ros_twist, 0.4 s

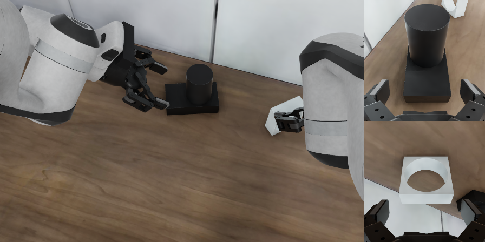R 634 -135 95, 46 45 -77, -70 71 0, 85. L 625 147 58, 28 -71 -64, -93 -37 0, 85. Camera 110 -61 833, 49 16 -86, 31 -95 0

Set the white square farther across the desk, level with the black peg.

right_twist: {linear: {x: -0.033, y: -0.035, z: 0.119}, angular: {x: 0.00, y: 0.00, z: 0.00}}
right_gripper: {position: 0.085}
left_twist: {linear: {x: -0.021, y: 0.051, z: 0.107}, angular: {x: 0.00, y: 0.00, z: 0.00}}
left_gripper: {position: 0.085}
